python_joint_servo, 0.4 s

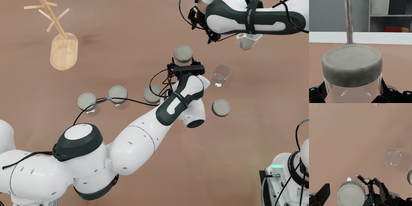R joints -6 18 46 -107 -18 122 98, 509 -169 232, 3 -1 -100, -76 -64 -2, 89. L joints 76 -73 -128 -83 45 140 -126, 490 -102 94, 97 6 -25, 6 -100 0, 85. Camera -91 17 1042, 36 1 -93, -1 -100 -1
right.servo_j([-0.107, 0.321, 0.795, -1.874, -0.309, 2.129, 1.703])
right.gripper.move(0.089)
left.servo_j([1.324, -1.274, -2.231, -1.450, 0.786, 2.448, -2.191])
left.gripper.move(0.085)

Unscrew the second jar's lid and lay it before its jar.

right.servo_j([0.015, 0.529, 0.733, -1.621, -0.389, 2.030, 1.714])
left.servo_j([1.429, -1.316, -2.218, -1.329, 0.774, 2.474, -2.135])
left.gripper.move(0.044)
